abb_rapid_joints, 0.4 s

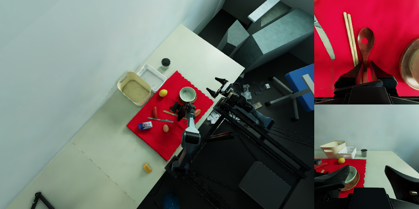R joints 2 1 0 -5 17 5, 178 -306 194, 98 -1 -19, -1 -100 -1, 100. L joints -59 124 -79 9 49 -78, 232 -31 19, 17 5 -98, 21 -98 -1, 23. Camera 195 311 1376, 16 -20 -97, -77 -64 1
T_ROB_R: MoveAbsJ [1.6,0.9,0.1,-4.9,16.6,4.6], vmax, fine, tool0;
T_ROB_R: g_MoveTo 99.8;
T_ROB_L: MoveAbsJ [-59.5,124.2,-78.7,9.3,49.0,-77.9], vmax, fine, tool0;
T_ROB_L: g_MoveTo 22.8;

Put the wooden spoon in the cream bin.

T_ROB_L: MoveAbsJ [-59.1,124.4,-78.2,9.3,48.1,-77.9], vmax, fine, tool0;
T_ROB_L: g_MoveTo 22.0;
